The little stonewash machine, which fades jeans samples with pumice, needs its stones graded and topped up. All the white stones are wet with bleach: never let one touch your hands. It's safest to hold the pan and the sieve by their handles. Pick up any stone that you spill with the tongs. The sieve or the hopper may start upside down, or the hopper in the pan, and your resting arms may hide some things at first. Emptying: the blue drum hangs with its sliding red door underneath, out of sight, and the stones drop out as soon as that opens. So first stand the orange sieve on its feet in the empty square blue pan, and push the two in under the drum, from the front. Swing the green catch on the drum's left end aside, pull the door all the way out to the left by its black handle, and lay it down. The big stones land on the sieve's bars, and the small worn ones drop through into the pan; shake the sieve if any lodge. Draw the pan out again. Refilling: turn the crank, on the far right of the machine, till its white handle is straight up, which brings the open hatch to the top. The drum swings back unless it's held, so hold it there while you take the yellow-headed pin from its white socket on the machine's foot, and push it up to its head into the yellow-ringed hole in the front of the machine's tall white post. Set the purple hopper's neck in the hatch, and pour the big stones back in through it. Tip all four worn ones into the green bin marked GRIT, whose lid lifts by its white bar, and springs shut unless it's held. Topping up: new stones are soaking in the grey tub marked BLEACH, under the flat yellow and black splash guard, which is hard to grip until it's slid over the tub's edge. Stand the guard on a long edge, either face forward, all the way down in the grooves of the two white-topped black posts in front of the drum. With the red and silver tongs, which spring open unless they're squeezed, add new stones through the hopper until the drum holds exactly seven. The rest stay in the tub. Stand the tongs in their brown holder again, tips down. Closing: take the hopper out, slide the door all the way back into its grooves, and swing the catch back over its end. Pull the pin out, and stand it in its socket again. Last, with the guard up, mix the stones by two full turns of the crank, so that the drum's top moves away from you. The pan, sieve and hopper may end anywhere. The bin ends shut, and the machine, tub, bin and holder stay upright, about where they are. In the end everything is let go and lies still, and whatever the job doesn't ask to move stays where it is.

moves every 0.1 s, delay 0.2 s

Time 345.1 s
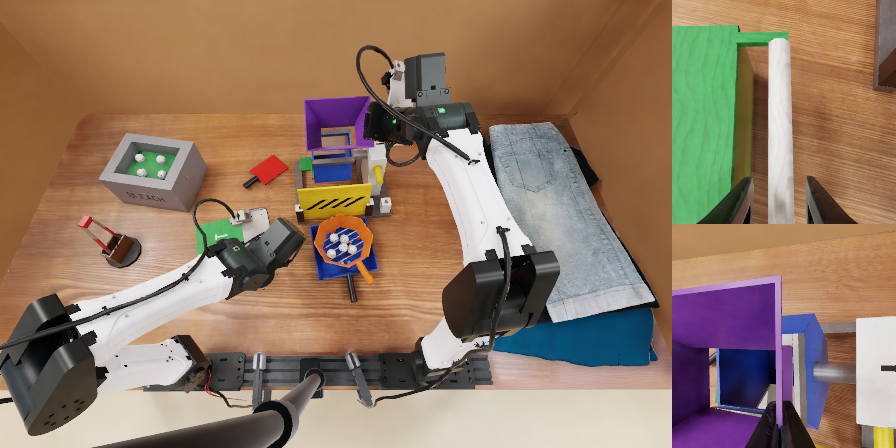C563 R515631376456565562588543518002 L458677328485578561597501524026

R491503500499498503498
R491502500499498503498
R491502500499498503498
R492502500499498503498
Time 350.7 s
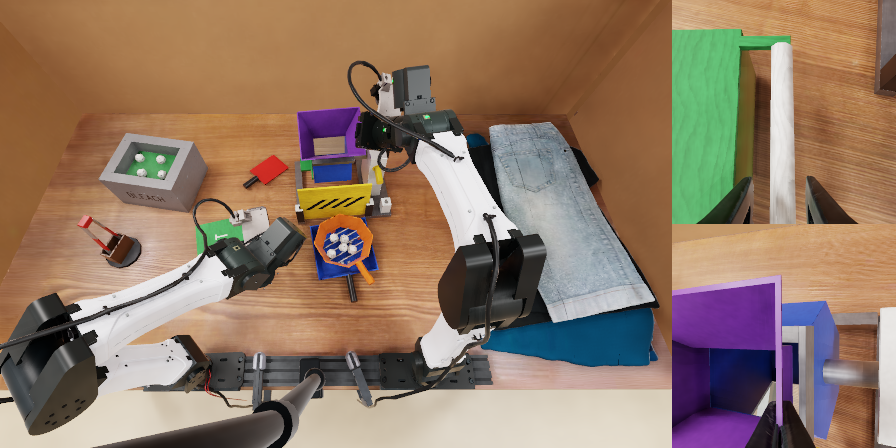C563 R511641378453567558587544521002 L458677328484577561597501524026

R501507502
R501507502
R501504501
R501502500
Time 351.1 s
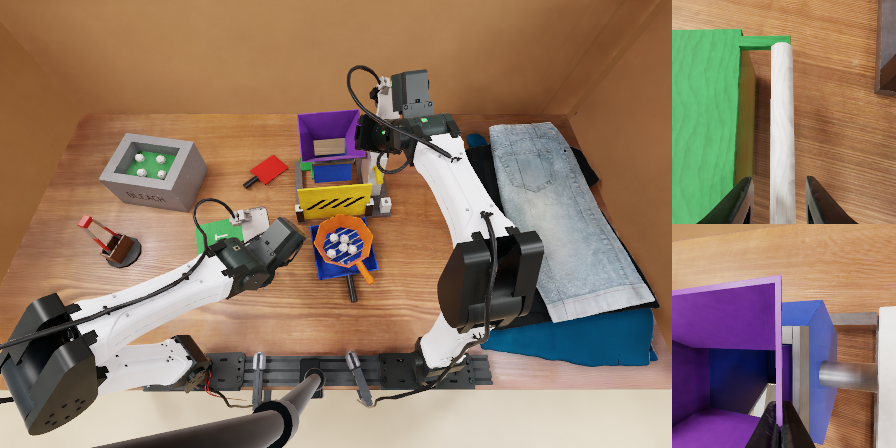C563 R511643378453567558587544521002 L458677328484577561597501524026

hold
R501502500
R501502500
hold
hold
R501502500
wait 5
R501501500500500500524
R500501500500500500524
R500500500500500500515
R500496501
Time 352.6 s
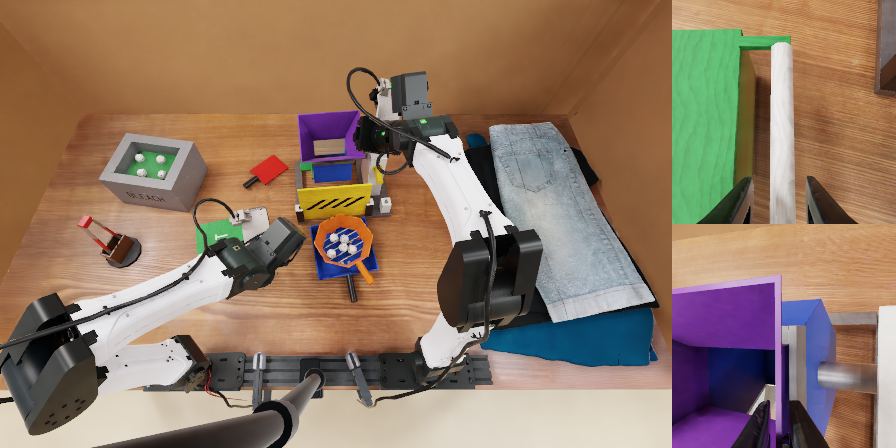C563 R511644378453567557587544520025 L458677328484577561597501524026

R500495501
R500496501
R506475495505500501500
R512455488508500502500
R521444473508499502500
R529433462510499501500
R523450460512497499500
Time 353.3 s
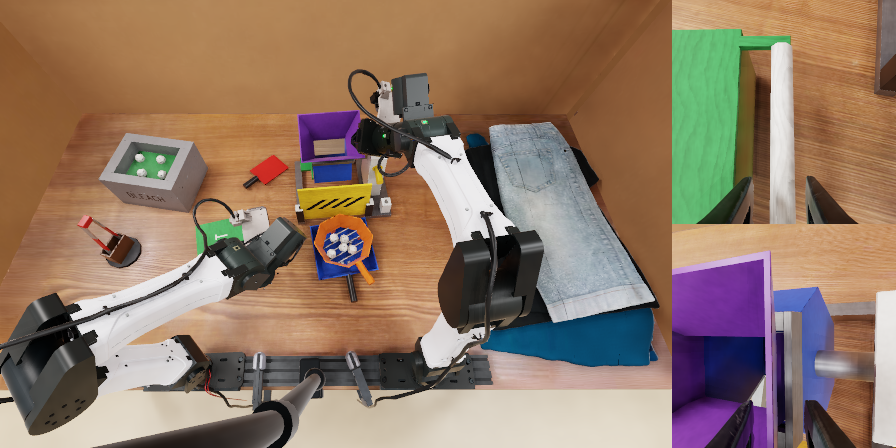C563 R513643374453569555587545519025 L458677328484577561597501524026

R513474461512495497500
R507501461508494495500
R507513463506494493505
R507512464506494493505
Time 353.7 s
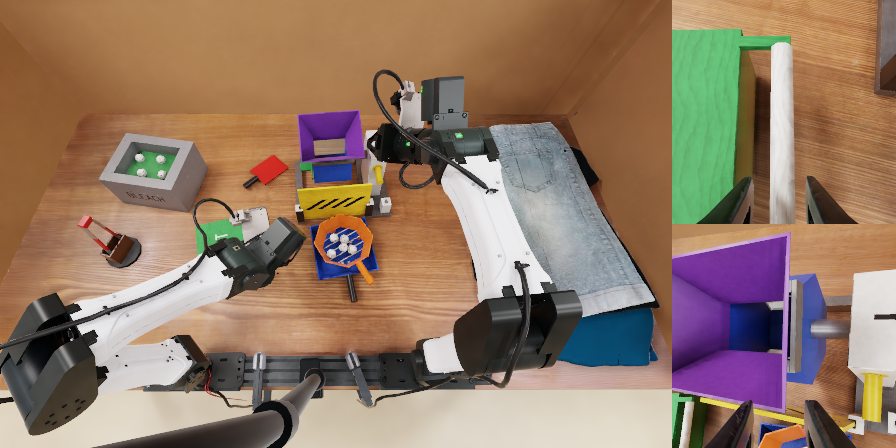C563 R519635361453565559588541525025 L458677328484577561597501524026

R507509464508494493500
R505499477508496495500
R506501477508496494500
R506506474508496494500
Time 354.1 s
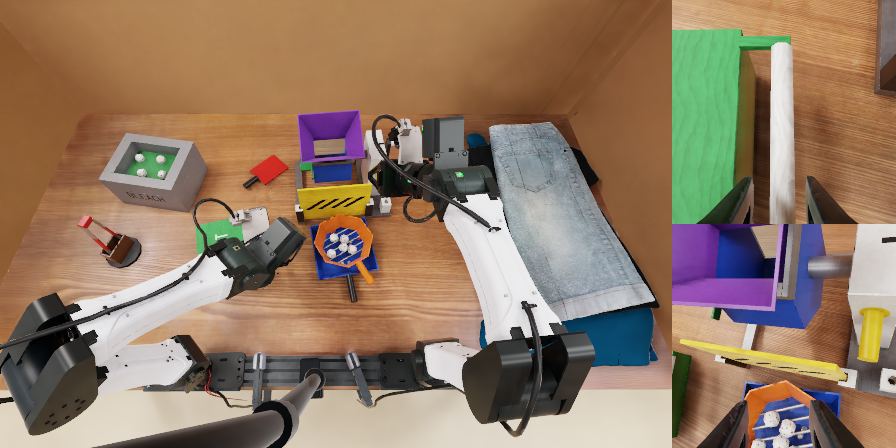C563 R520643349453568557588536531029 L458677328484577561597501524026

R507512467507496493500
R506503478507497494500
R506504479507497493500
R507509475507497493500
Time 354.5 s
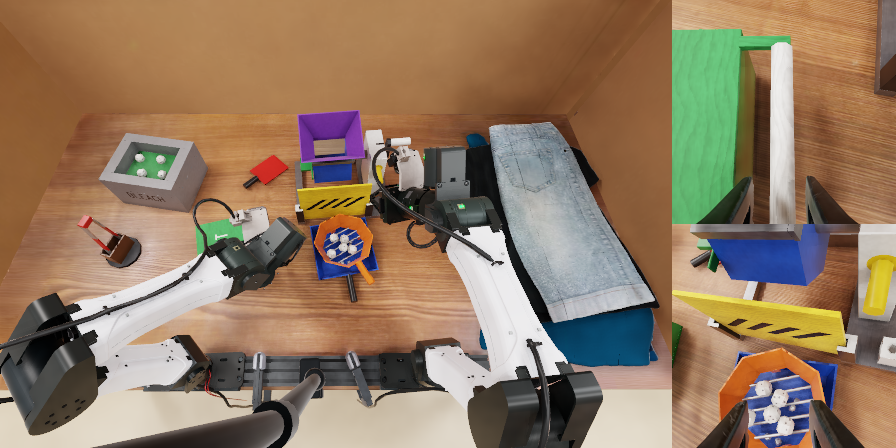C563 R521649340453568556588531536029 L458677328484577561597501524026

R508514469507496492500
R505505480507497493500
R505506480507497493506
R505511475507497492506
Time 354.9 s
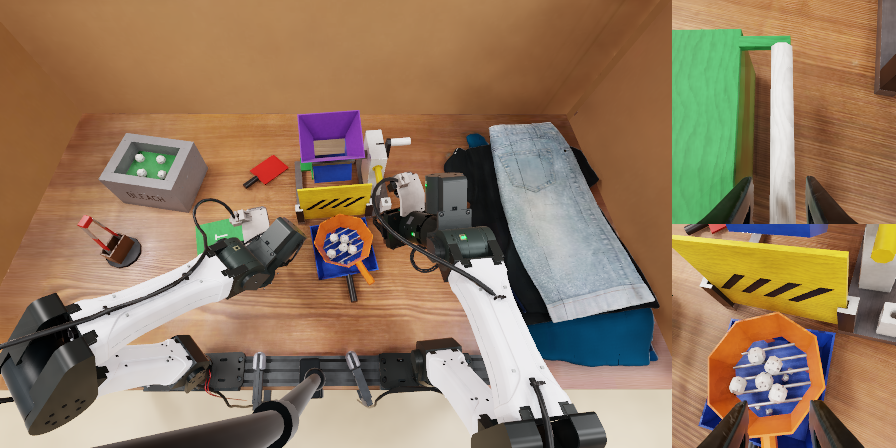C563 R522655331455569556588525541029 L458677328484577561597501524026

R507516468507496492500
R506508480506497494500
R506510479505497493500
R506514475505497492500
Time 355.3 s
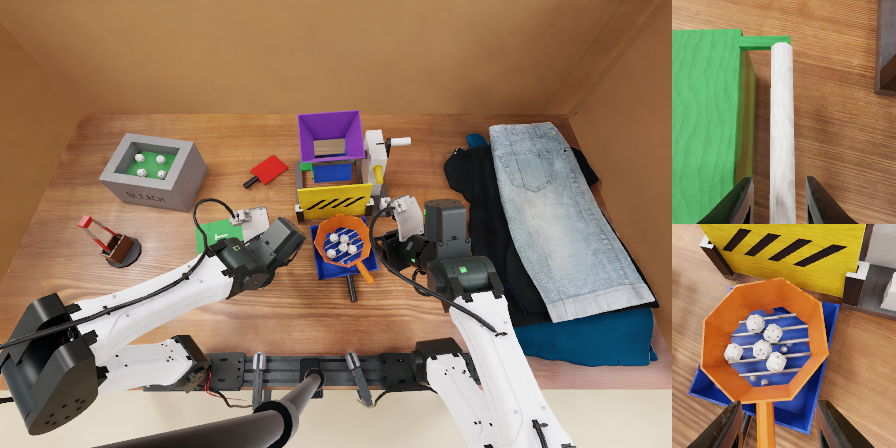C563 R523661322456569557587518545035 L458677328484577561597501524026

R507519467506496491500
R506510479506498493500
R506511480505498493500
R506514478504498493500
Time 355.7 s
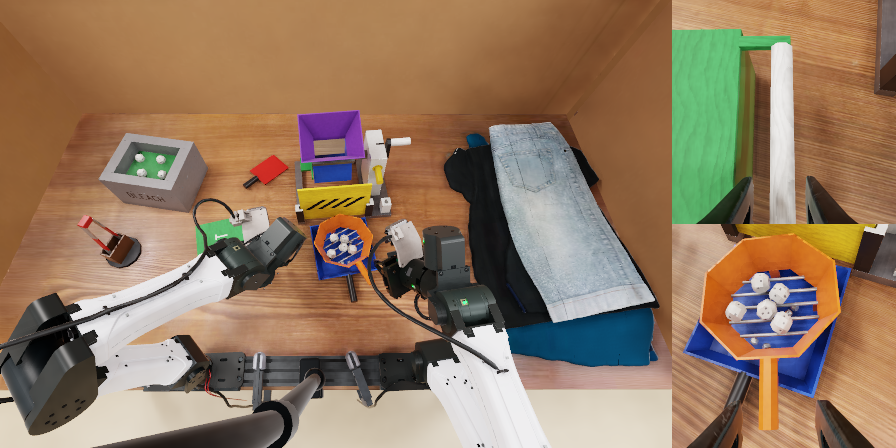C563 R524668313457570557586512550035 L458677328484577561597501524026

R507518475504497493500
R507511482505498494500
R503511492505499495505
R500510500504500496505
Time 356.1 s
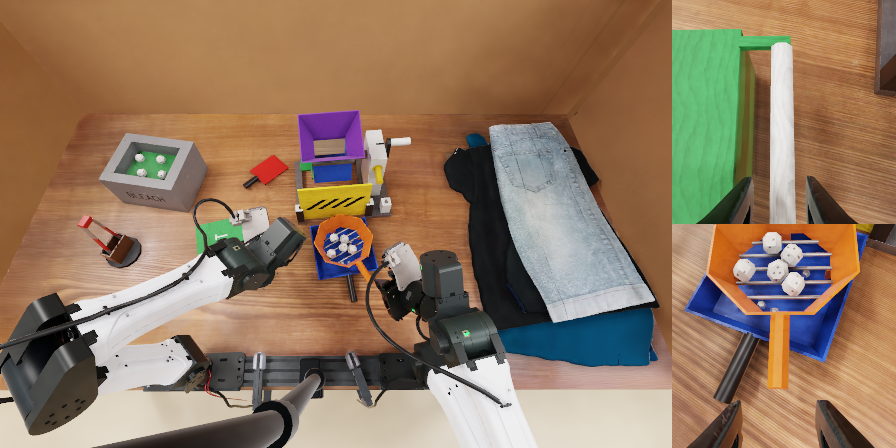C563 R524675304458572556584506555036 L458677328484577561597501524026

R499510505504501497500
R501506506503503498500
R501505505502504499500
R501504505502504499500
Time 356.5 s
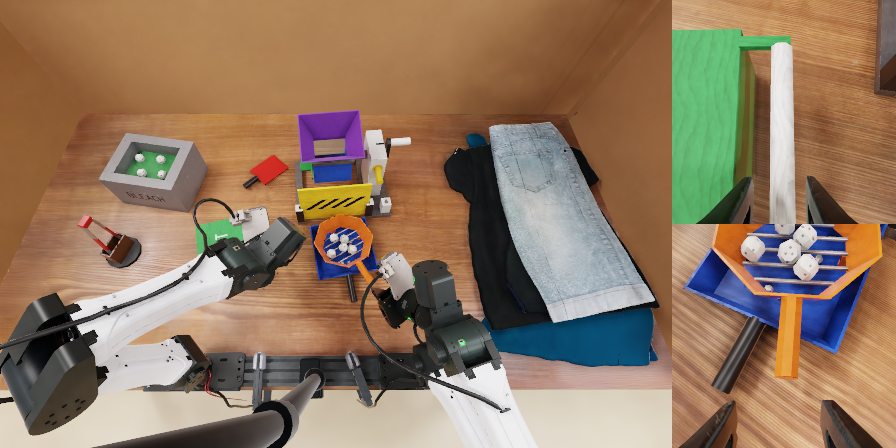C563 R523679304458572556582503558039 L458677328484577561597501524026

R501504505502504499500
R501504505501504499500
R501504505501503499500
R502501504501503499500
